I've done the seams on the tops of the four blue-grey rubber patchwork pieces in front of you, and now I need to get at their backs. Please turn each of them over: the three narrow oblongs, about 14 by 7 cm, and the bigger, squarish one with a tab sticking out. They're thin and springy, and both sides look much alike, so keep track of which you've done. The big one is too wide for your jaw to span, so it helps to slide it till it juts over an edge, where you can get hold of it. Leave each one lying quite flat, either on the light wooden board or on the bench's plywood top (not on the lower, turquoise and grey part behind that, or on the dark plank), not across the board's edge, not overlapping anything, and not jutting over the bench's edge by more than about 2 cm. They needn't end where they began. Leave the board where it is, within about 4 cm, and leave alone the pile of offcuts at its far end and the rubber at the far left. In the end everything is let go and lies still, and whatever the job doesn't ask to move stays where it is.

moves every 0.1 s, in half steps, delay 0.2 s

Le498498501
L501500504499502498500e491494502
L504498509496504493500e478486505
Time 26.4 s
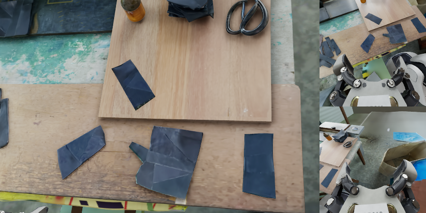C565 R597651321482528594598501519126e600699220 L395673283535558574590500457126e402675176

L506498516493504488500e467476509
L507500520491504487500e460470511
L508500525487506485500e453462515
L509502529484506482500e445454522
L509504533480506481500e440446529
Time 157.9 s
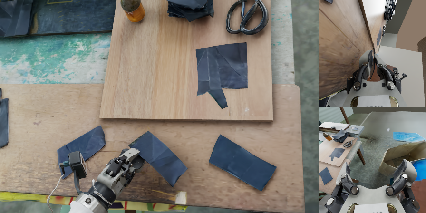C565 R597651321482528594598501519126e600699220 L439709310545535582517406531002e371630223

L494508509498500501499
L494508507
L496506507500500502499
L497506505
L497506505498500501499
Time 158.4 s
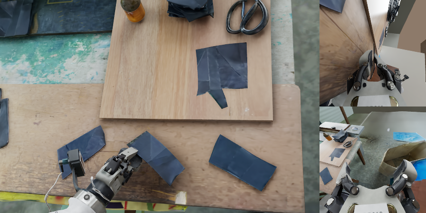C565 R597651321482528594598501519126e600699220 L438712311544537582518407533002e371630223

L497506505
L497504505
L497504505
L497506505
L497508503498500501499
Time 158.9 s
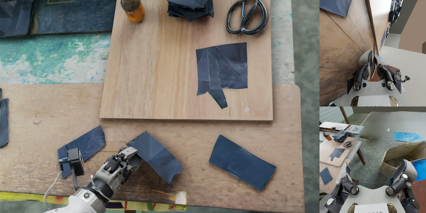C565 R597651321482528594598501519126e600699220 L437713312544539581519408534002e371630224

L497508503
L497506505
L497504505
L497506505498500500499
L499504504
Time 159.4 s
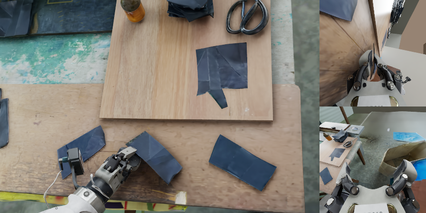C565 R597651321482528594598501519126e600699220 L436715313543540581520408535002e371631225

hold
hold
hold
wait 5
L500500500500500500515
L500498500500500500515
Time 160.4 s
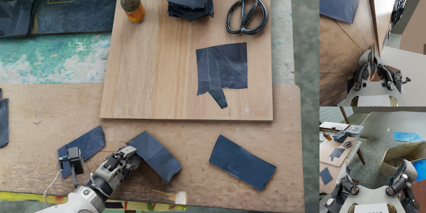C565 R597651321482528594598501519126e600699220 L436715313544541580519409536003e371631225

L500498500500500500512
L500496500
L495498488
L487498478
L486500474
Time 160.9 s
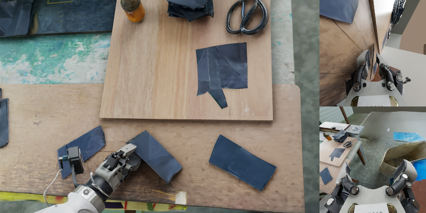C565 R597651321482528594598501519126e600699220 L435715313544540580519409535016e371630224

L488502474
L490502475
L490502475
L491502479
L491494479
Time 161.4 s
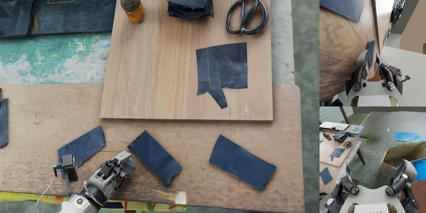C565 R597651321482528594598501519126e600699220 L432714307544540580519409536016e371627220

L489486479
L489482477
L489482477
L489482477
L491484479
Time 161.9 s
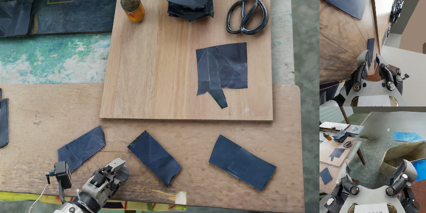C565 R597651321482528594598501519126e600699220 L430711303544541580519409536016e371624215

L495492488
L499498496
hold
hold
L499500498513512524530
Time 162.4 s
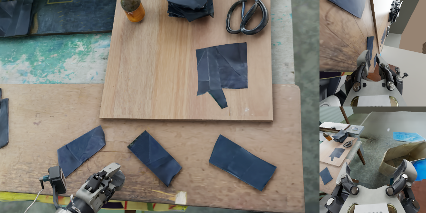C565 R597651321482528594598501519126e600699220 L429709301544541580519409536016e371622211

L500500498526522545530
L498500500536532564520
L500500500541538578500
L498500501545540585500
L498498501547542585500
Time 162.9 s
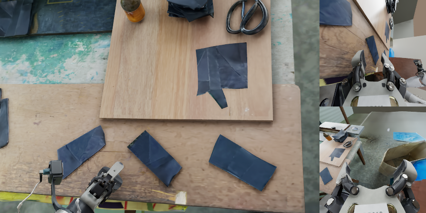C565 R597651321482528594598501519126e600699220 L429709300544541580570429498045e371622211

L498498500547544585500
L498498501549544588500
L498500501549544588500e501492513
L500500500547544585500e501492515
L502502499547544585500
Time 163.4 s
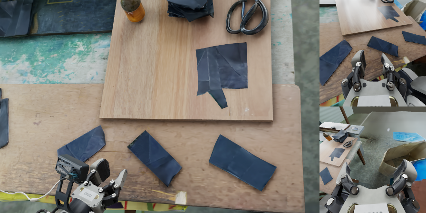C565 R597651321482528594598501519126e600699220 L429709301544540581587503451045e371621212

L500502500547542587500
L500502500545542585500
L501498502544542581500
L500498502540536571500
L500500502538532565500
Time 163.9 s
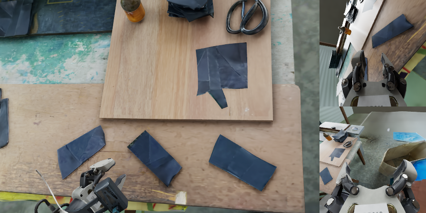C565 R597651321482528594598501519126e600699220 L430709300544541580528578444045e371620214

L500502500531526553500
L500502500523522542500
L490500508506514526500
L479498518495506513500
L474492524492502508500e502482500
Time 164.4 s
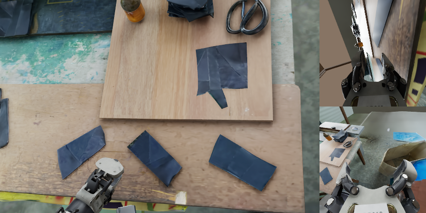C565 R597651321482528594598501519126e600699220 L429710300545543579480590462045e371620214

L475492525492502508500e503482503
L478496522490504508500
L479496520492504506500
L476494521492502506500
L476496523492502508500
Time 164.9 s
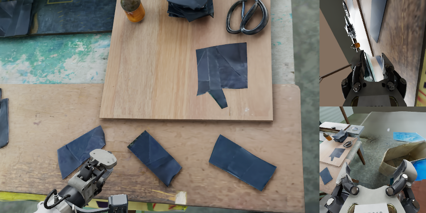C565 R597651321482528594598501519126e600699220 L423709305544553573472585455045e371617213

L475494525492504508500
L475496525492504506500
L475494527492502506500
L480496522492502506500
L482496522492502506500
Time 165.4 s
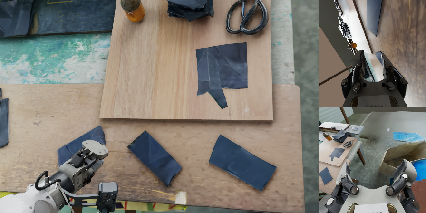C565 R597651321482528594598501519126e600699220 L417709310542562566466578448045e371617214

L480498522490504506500
L479496526490504506500
L477496527492502508500
L479496526492502506500
L482496522492504506500
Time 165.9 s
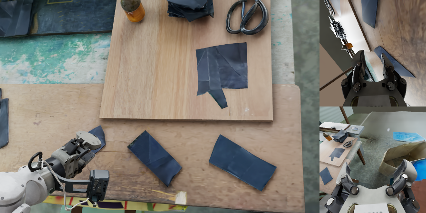C565 R597651321482528594598501519126e600699220 L413709314539570560460571443045e371619215

L480498524492504506500
L480500524492502506500
L477502525492502506500
L480502524492502506500
L482500522492502506500
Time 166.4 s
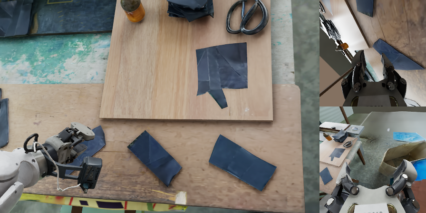C565 R597651321482528594598501519126e600699220 L408710319537577552454564438045e371622219

L485500519493502504500
L488498518495502503500
L488500516495502503500
L488502514495502503500
L488502514495502503500
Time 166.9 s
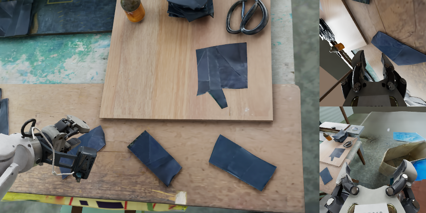C565 R597651321482528594598501519126e600699220 L404711323534582546450557435045e371627223

L491502512
L493500513498500501500
L492502508495500503500
L493500511
L496500509498502501500
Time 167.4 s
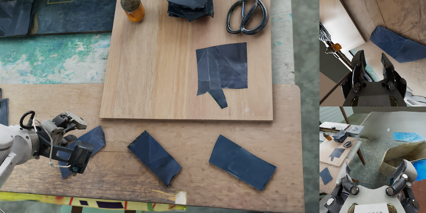C565 R597651321482528594598501519126e600699220 L401712325532585542448553433045e371629225

L494500507
L496500509498502501500
L494500509
L496500509498500501500
L494500507
